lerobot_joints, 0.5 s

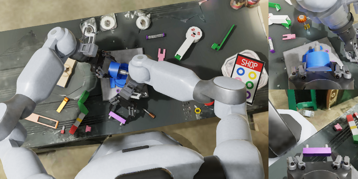R joints -24 73 -52 59 -9 18 -65, 251 46 33, -46 43 -78, 66 75 2, 76. L joints 16 -65 39 -57 0 -7 67, 435 29 122, -25 -52 -82, -91 42 1, 64. Camera 118 1 1500, 16 -3 -99, -18 -98 0
{"right_j1.pos": -24.5, "right_j2.pos": 73.5, "right_j3.pos": -51.9, "right_j4.pos": 58.7, "right_j5.pos": -9.1, "right_j6.pos": 17.7, "right_j7.pos": -64.9, "right_grip.pos": 84, "left_j1.pos": 16.0, "left_j2.pos": -64.6, "left_j3.pos": 38.9, "left_j4.pos": -57.0, "left_j5.pos": 0.3, "left_j6.pos": -7.5, "left_j7.pos": 66.6, "left_grip.pos": 71}

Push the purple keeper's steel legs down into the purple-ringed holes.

{"right_j1.pos": -21.6, "right_j2.pos": 63.6, "right_j3.pos": -57.9, "right_j4.pos": 83.9, "right_j5.pos": -26.8, "right_j6.pos": 1.4, "right_j7.pos": -62.0, "right_grip.pos": 39, "left_j1.pos": 15.7, "left_j2.pos": -64.5, "left_j3.pos": 38.6, "left_j4.pos": -56.9, "left_j5.pos": 0.4, "left_j6.pos": -7.2, "left_j7.pos": 66.1, "left_grip.pos": 25}
